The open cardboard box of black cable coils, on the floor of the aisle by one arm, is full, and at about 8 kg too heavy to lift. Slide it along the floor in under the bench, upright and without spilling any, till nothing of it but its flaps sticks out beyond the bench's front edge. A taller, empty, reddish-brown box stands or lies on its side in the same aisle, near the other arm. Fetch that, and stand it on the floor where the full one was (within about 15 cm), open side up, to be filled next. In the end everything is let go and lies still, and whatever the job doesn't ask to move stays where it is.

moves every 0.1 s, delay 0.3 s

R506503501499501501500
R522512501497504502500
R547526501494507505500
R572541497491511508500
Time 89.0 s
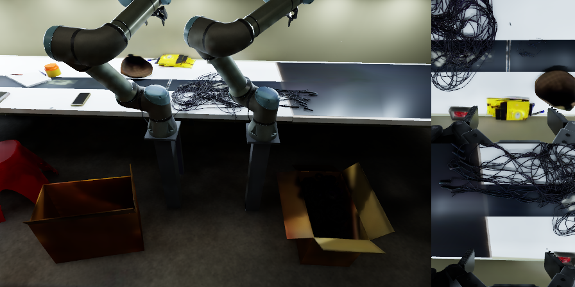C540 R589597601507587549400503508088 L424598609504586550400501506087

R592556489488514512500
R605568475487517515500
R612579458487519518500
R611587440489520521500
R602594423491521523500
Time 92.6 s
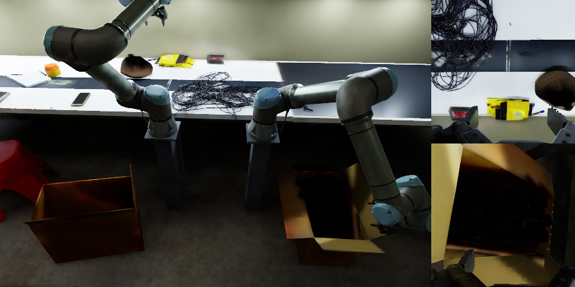C540 R674748409490577563494436577088 L424598609504586550400501506087

R457541452500509498500
R481519480500504499500
R495506496
hold
hold
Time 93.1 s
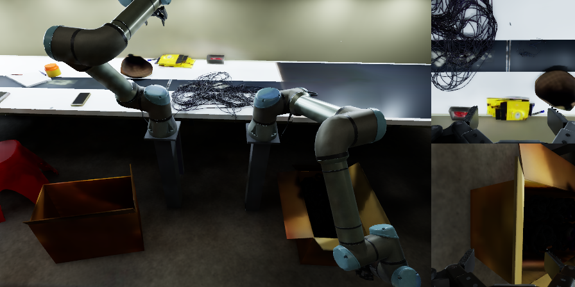C540 R653769379503577564504436577088 L424598609504586550400501506087

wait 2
R500507499
R500513498
R500517496
R500517496
R499517496501500500500
R499517496
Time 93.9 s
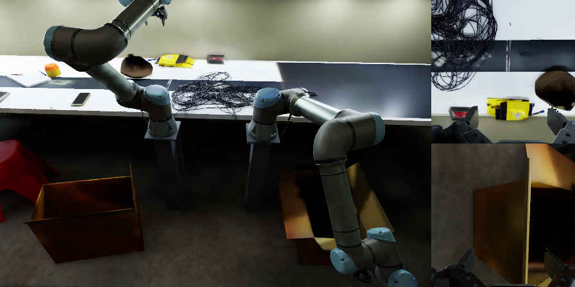C540 R652773378504577564504436577088 L424598609504586550400501506087

R499515497
R500514496
R500514494
R499516493
R499516493
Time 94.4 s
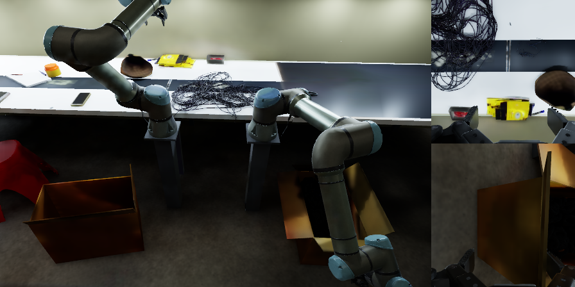C540 R652780377504576565504435576088 L424598609504586550400501506087

R499516493
R499511495
R499512497
R499513498
R500518497
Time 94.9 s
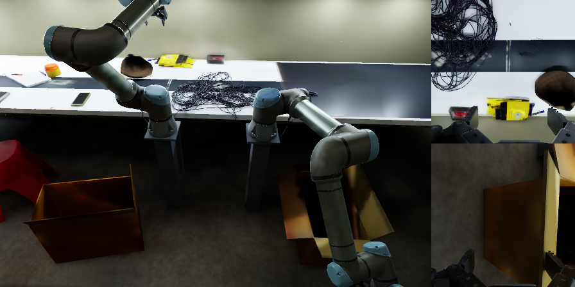C540 R652787374504576565504435576088 L424598609504586550400501506087

R499517497
R499517497
R499517499
R500518501
R500518502
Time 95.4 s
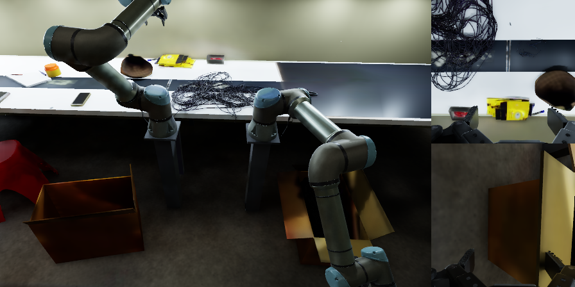C540 R652794373504576565504435576088 L424598609504586550400501506087

R500518502
R500517502
R500514496
R500511490
R500509486
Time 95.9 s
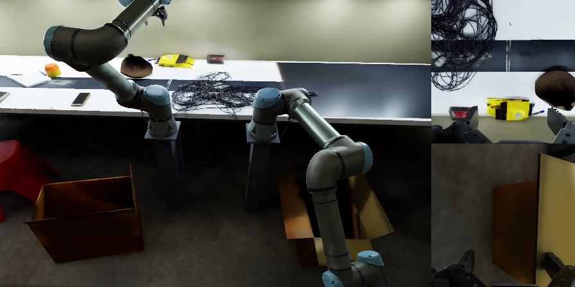C540 R652801373504576565504435576088 L424598609504586550400501506087

R499509486
R499509487
R499511495
R499514504
R499516509
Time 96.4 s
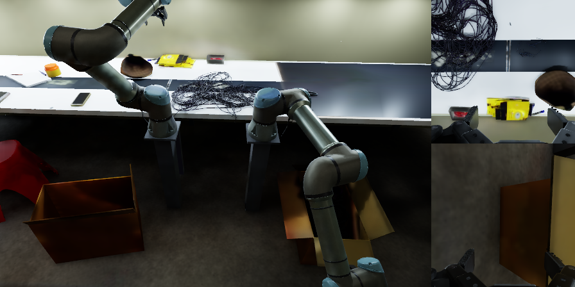C540 R652806369504576565504435576088 L424598609504586550400501506087

R500516510
R501516510
R501511507
R500506506
R500501505
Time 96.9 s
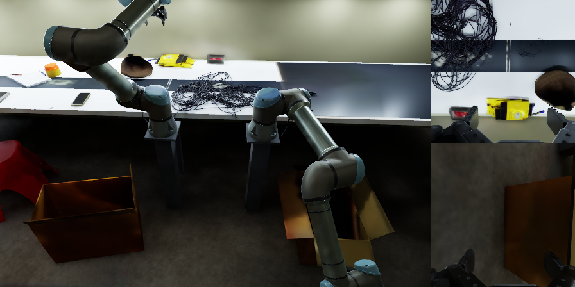C540 R652813370504576565504435576088 L424598609504586550400501506087

R501499506
R502497503
R501498504
R501498505
R501498506
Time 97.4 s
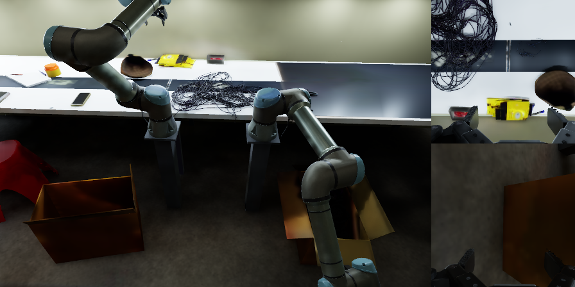C540 R652815374504576565504435576088 L424598609504586550400501506087

R501498509
R502500509
R502500509
R502502509
R502501509
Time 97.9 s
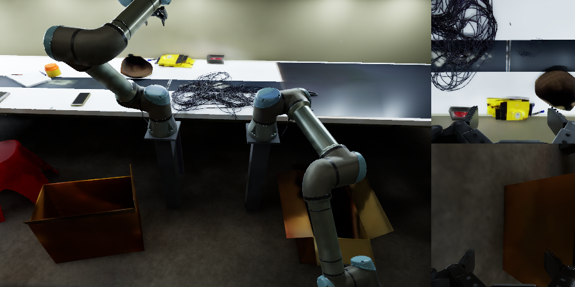C540 R652815375504577564504436577087 L424598609504586550400501506087

R502501509
R502501509
R502501509
R502501510
R502501509
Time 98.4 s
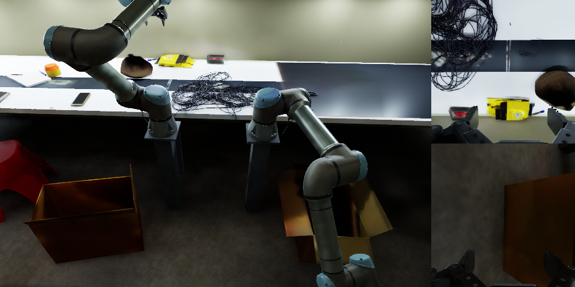C540 R652816377504577564504436577087 L424598609504586550400501506087

R501501509
R502501509
R502501510
R502501509
R502501512
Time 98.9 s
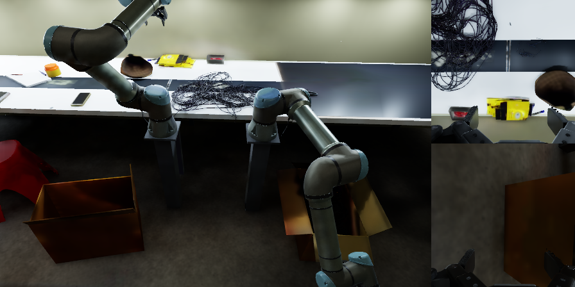C540 R652817380504577564504436577087 L424598609504586550400501506087

R502501509
R502500512
R502501509
R502500512
R503501510
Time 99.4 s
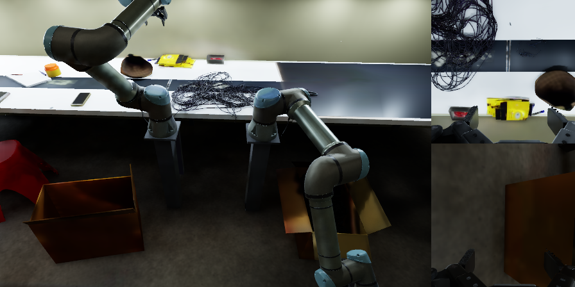C540 R652818382504577564504436577087 L424598609504586550400501506087

R503499509
R503500511
R504498512
R503499509
R503497511
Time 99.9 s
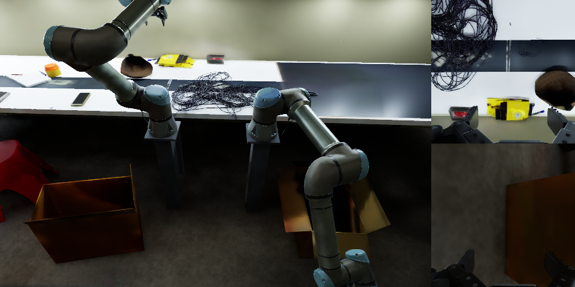C540 R652820385504576564504436576087 L424598609504586550400501506087

R503497510
R504494512
R504497509
R504493513
R503497509
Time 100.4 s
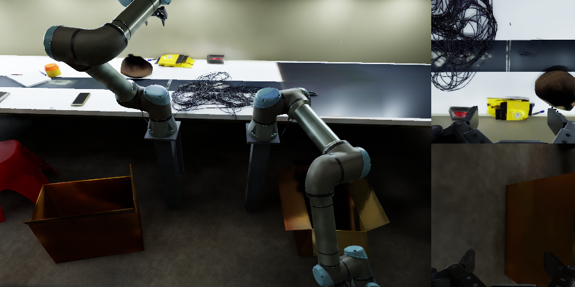C540 R652820388504577564504436576087 L424598609504586550400501506087

R504493512
R503497509
R504492512
R503496509
R503492511
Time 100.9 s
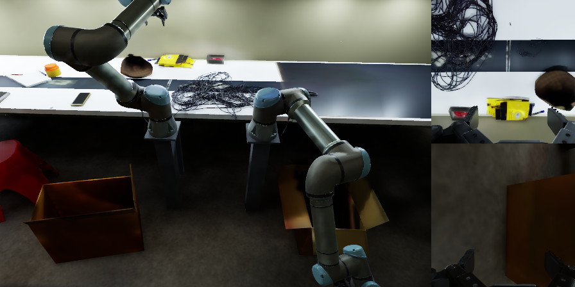C540 R653821390504576564504436576087 L424598609504586550400501506087

R503494511
R504491511
R504494511
R504488513
R502496509
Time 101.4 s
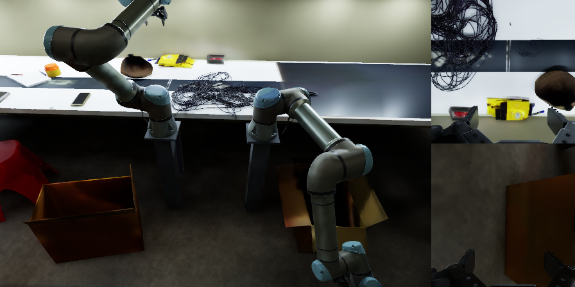C540 R653820393504577564504436576087 L424598609504586550400501506087

R502494514
R503493510
R503494512
R504492509
R502500504
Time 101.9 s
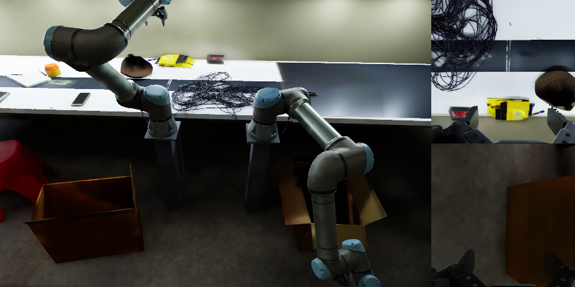C540 R653819395504577564504436576088 L424598609504586550400501506087

R500500500
R500500500
R500500498
R500499498
hold
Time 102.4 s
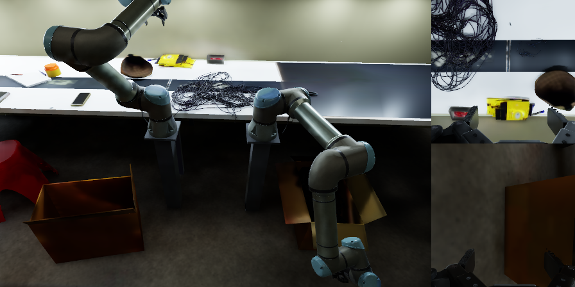C540 R653819397504577564504436576087 L424598609504586550400501506087

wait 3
R500500501
R500500503499500500500
R500500505
R501498505
R501498507
R501498510
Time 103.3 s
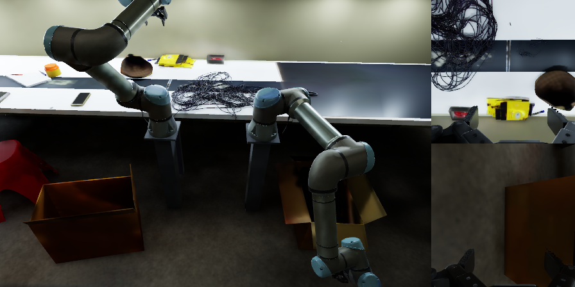C540 R653819397504577564504436576087 L424598609504586550400501506087

R502499511
R502498511
R502498510
R503497513
R503499510
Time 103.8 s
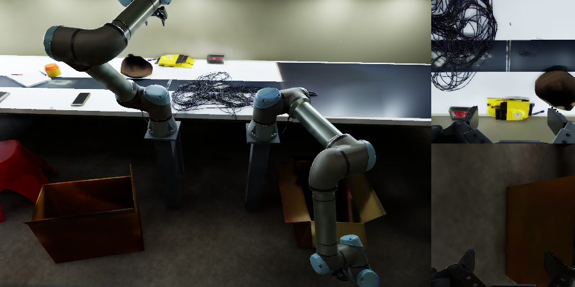C540 R653819398504577563504436577087 L424598609504586550400501506087

R503497513
R503499510
R503498513
R503498511
R504496514
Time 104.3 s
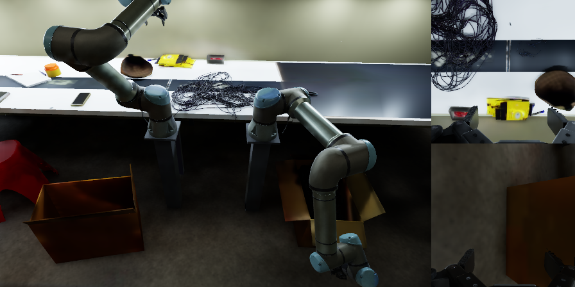C540 R653819401504577563504436577087 L424598609504586550400501506087

R503498511
R504496513
R503498511
R504495515
R504497512
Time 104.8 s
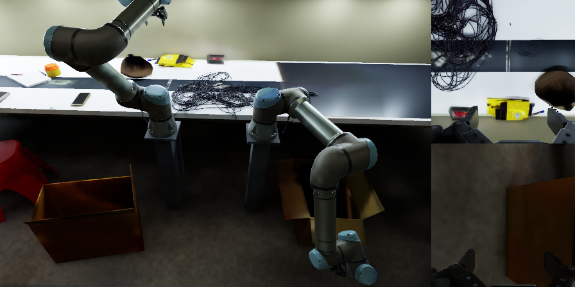C540 R653820404504577563504436577087 L424598609504586550400501506087

R504495512
R502499510
R502499512
R503498514
R503499511
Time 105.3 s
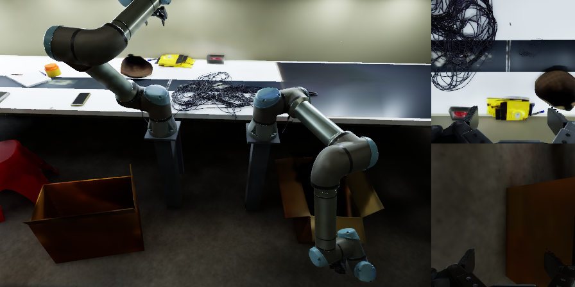C540 R654820407504577563504436577087 L424598609504586550400501506087

R503497515
R503498511
R504495515
R504497512
R505495515
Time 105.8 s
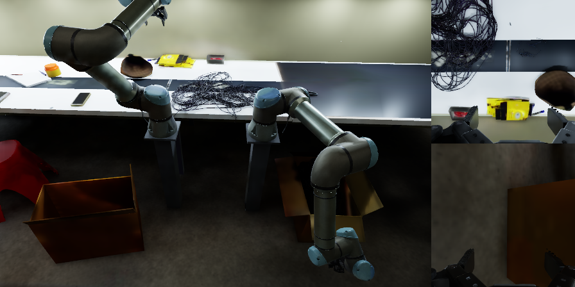C540 R654820409504577563504436577087 L424598609504586550400501506087

R504498512
R505494515
R503497511
R505494515
R503497512
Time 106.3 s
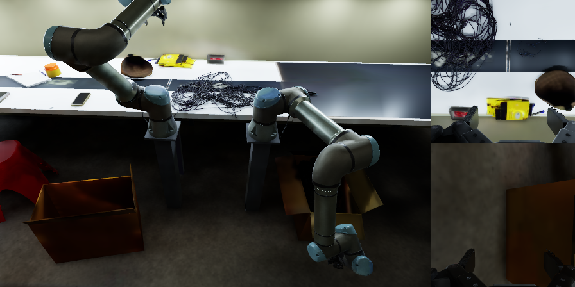C540 R654821412504577563504436577087 L424598609504586550400501506087

R504495513
R503496515
R505493516
R503497511
R505493516
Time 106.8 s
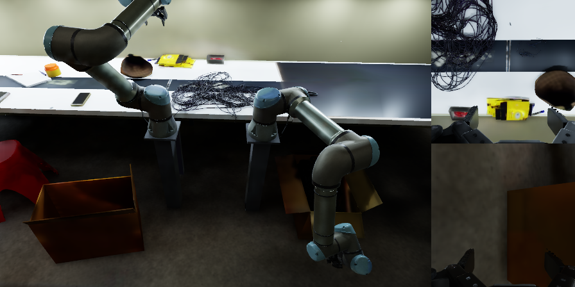C540 R654821415504577563504437577087 L424598609504586550400501506087

R504497511
R505493516
R504496513
R506492517
R504497512
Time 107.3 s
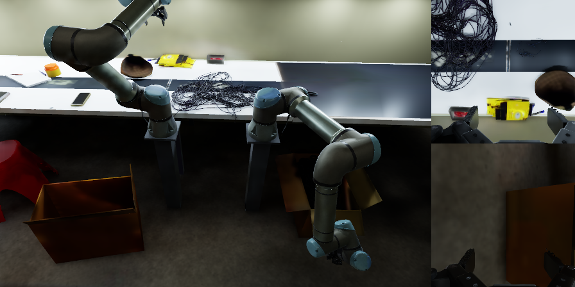C540 R654821417503577563504436577087 L424598609504586550400501506087

R505494514
R503495519
R505494515
R504495519
R506493517
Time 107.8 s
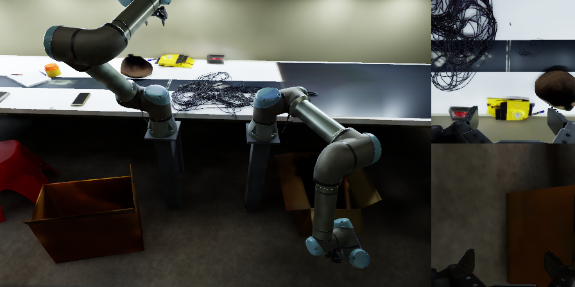C540 R655821420504578563504437577087 L424598609504586550400501506087

R504496515
R506491519
R505492520
R507490518
R504494514
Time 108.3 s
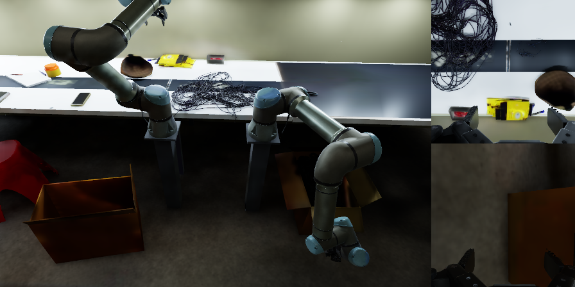C540 R655821422503577563504437577088 L424598609504586550400501506087

R507488520
R503494515
R506489517
R504492517
R507488518
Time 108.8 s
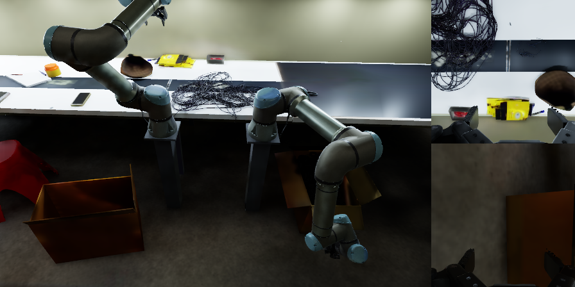C540 R655820425503578563504437577087 L424598609504586550400501506087

R504495510
R507490515
R500500500500500500500
R500500500
R499502500
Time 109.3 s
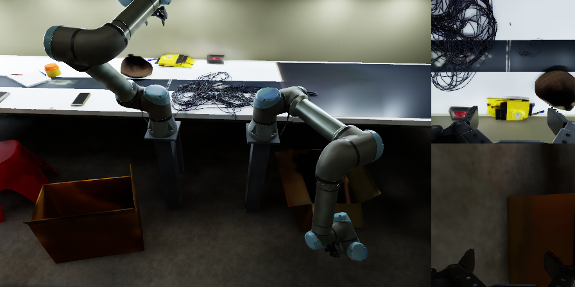C540 R655820427503578563504437578087 L424598609504586550400501506087

R503499498
R501501495
hold
hold
hold
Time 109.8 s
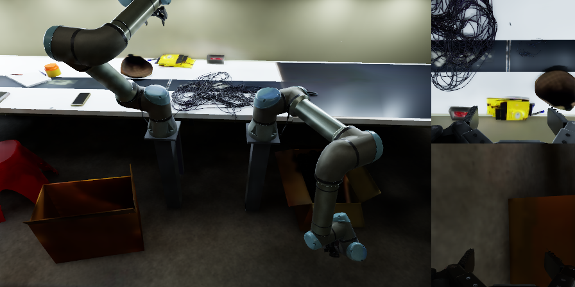C540 R655821427504578563504437578088 L424598609504586550400501506087

hold
R500499502
R500499504502500500500
R500499506
R502499505
R501500507
R501500507
R500500507
R500499508
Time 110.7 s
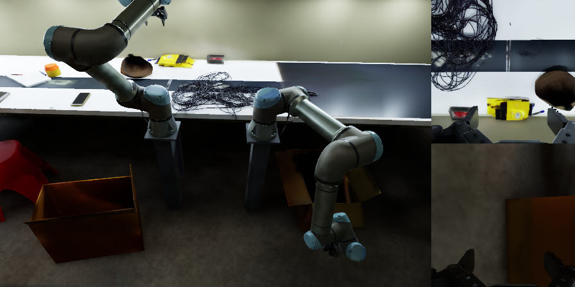C540 R655821429503577564504436576088 L424598609504586550400501506087

R500498510
R501498511
R501498511
R501498510
R502497510
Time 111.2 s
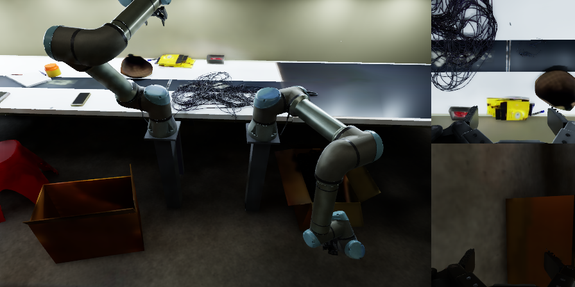C540 R655821430504577564504436577087 L424598609504586550400501506087

R501496514
R502498511
R503495515
R502498510
R502496515
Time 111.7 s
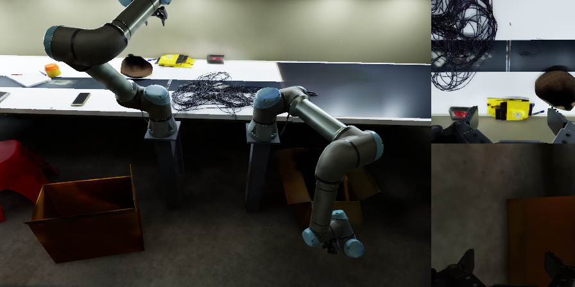C540 R654821433504577564504436577087 L424598609504586550400501506087

R502497512
R503494516
R502498510
R501496515
R502496514
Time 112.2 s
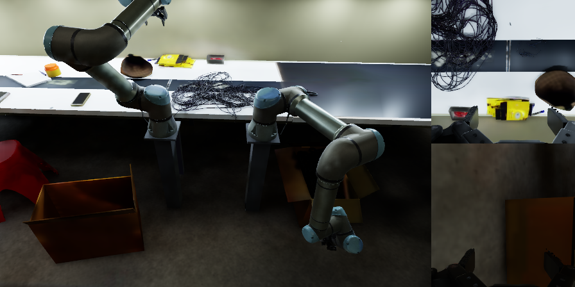C540 R655821435504577563504436577087 L424598609504586550400501506087

R502496516
R503494518
R502497512
R504493518
R502497512
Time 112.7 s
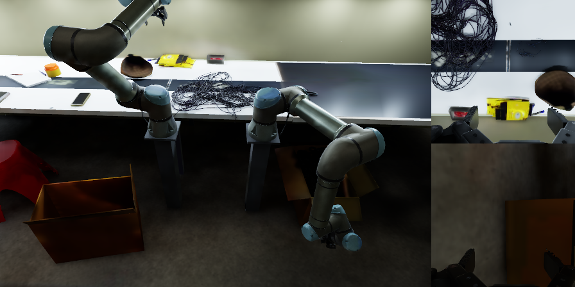C540 R654821438503577564504436577087 L424598609504586550400501506087

R504493518
R503495517
R505491520
R502497512
R504492519
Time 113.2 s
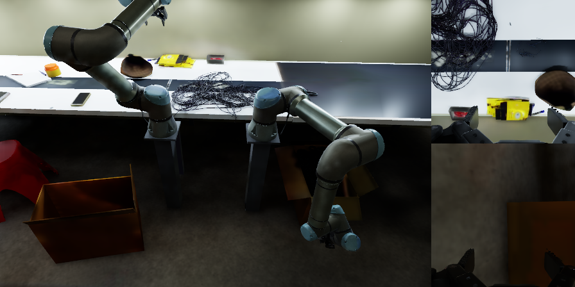C540 R654821441503577564504436577087 L424598609504586550400501506087

R503497514
R504494518
R504492523
R506492521
R503496515
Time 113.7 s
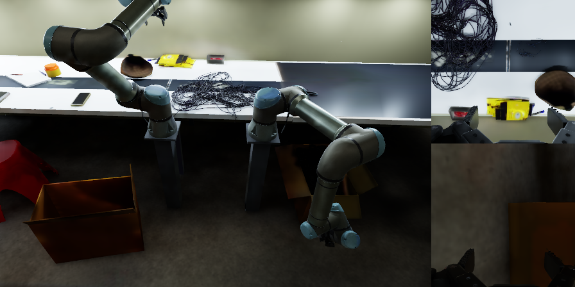C540 R654822442503578563504437577088 L424598609504586550400501506087

R506491521
R503496515
R506491522
R503496516
R505492522
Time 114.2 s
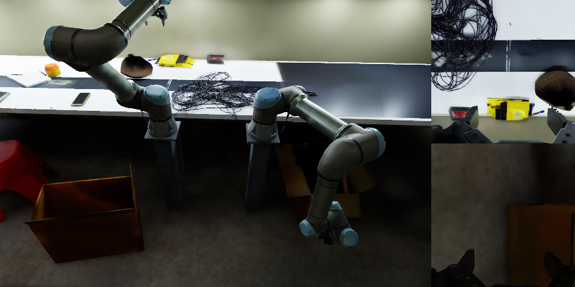C540 R654822445503577563504437577087 L424598609504586550400501506087

R505491527
R507490526
R500500500500500500500
R500500500
R497505488
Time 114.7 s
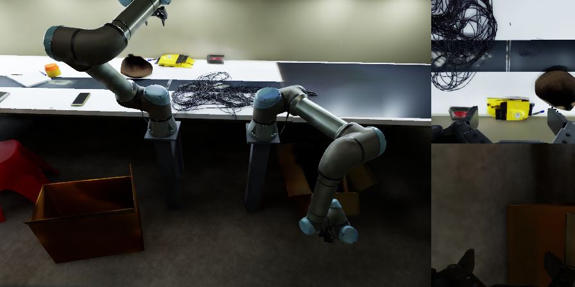C540 R654822447503578563504437578088 L424598609504586550400501506087

R501500496
R501500495
hold
hold
hold
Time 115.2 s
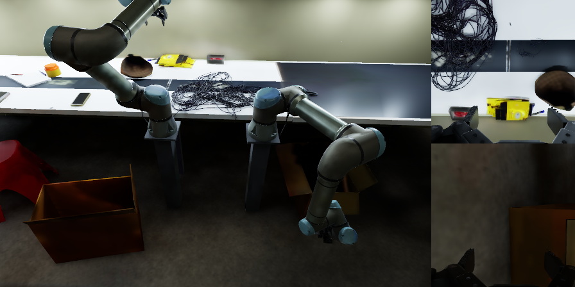C540 R654823446503578563504437578088 L424598609504586550400501506087

R506500501502500500500
R511502503505500500500
R516503505507500500500
R516504507507500500500
R517503506507500500500
R514503506505500500500
R513503506505500499500
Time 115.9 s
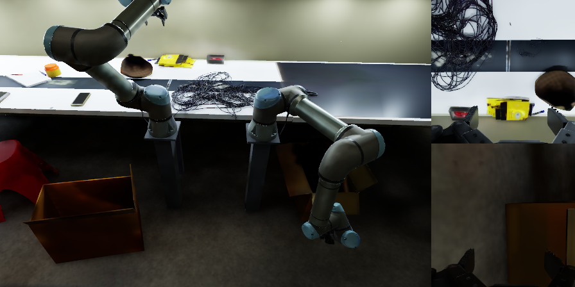C540 R658823447503574568504432574088 L424598609504586550400501506087

R513504508505500499500
R515504509507500500500
R515504510507500500500
R515504509506500500500
R515504509506500499500
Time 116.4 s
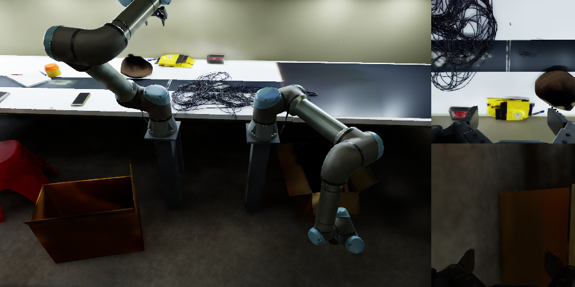C540 R664825450504567574504426567088 L424598609504586550400501506087

R511503507504500500500
R506502507
R501500507
R500499506
R500498505
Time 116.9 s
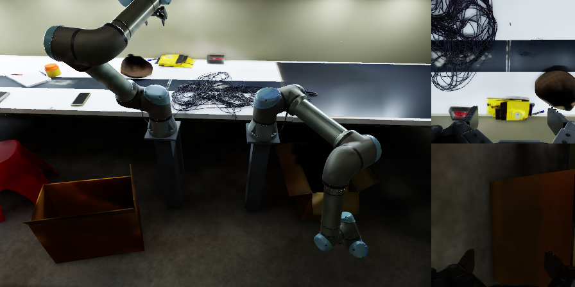C540 R670826453504560580503420560088 L424598609504586550400501506087

R501495501
R501493499
R500491497
R500490499
R500489500499500500500
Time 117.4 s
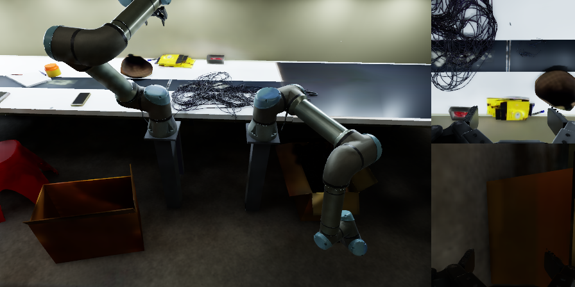C540 R670826455504561579503420560087 L424598609504586550400501506087

R500489500498500500500
R500491500497500500500
R499493501497500501500
R499494503497500501500
R499494504497500501500
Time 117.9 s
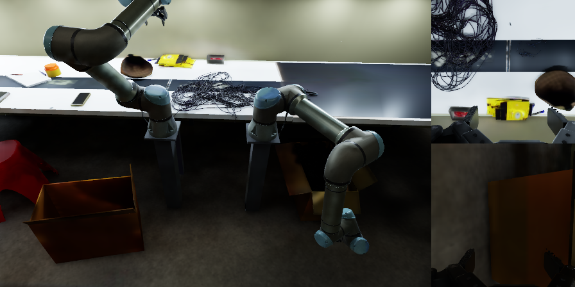C540 R670822453504563578503422563087 L424598609504586550400501506087

R500494505497500500500
R499494505497500500500
R499494505497500500500
R499494504497500501500
R500494505497500501500
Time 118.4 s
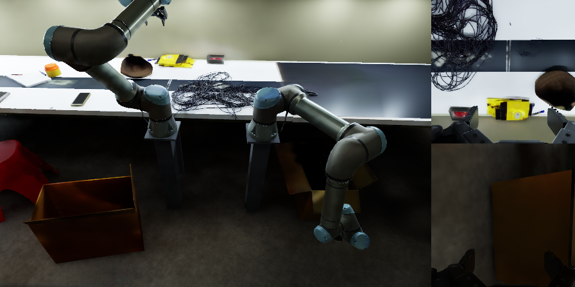C540 R669820453504568574504426567087 L424598609504586550400501506087

R500494505497500501500
R499493506497500500500
R499493505497500500500
R499493505497500500500
R500494505497500501500
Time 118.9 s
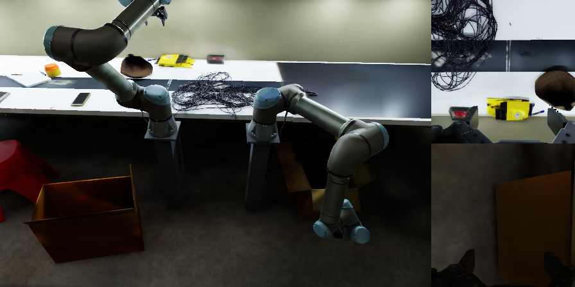C540 R669818453504572569504431572087 L424598609504586550400501506087

R499496507497500501500
R499497507497500500500
R499498508497500500500
R499498508
R499499508497500501500
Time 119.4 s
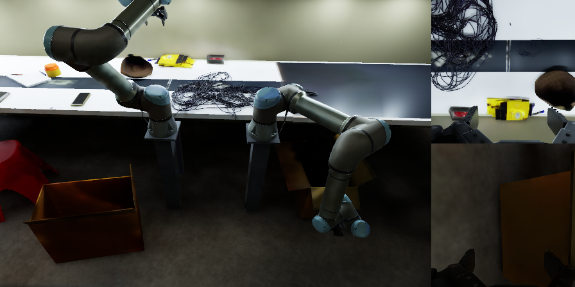C540 R669817454504576565505435576087 L424598609504586550400501506087

R499499507497500500500
R499498508497500500500
R499498508497500500500
R498496517
R500500500500500500500
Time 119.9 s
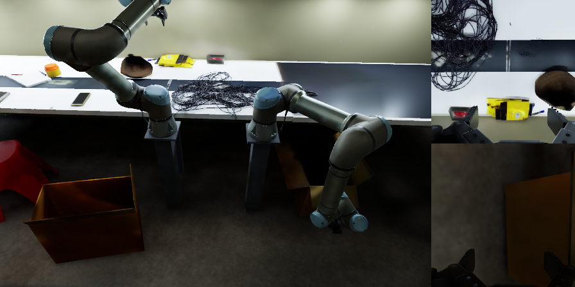C540 R668817454504580560505440580087 L424598609504586550400501506087

R500500500
R499503496
R501501496
hold
hold
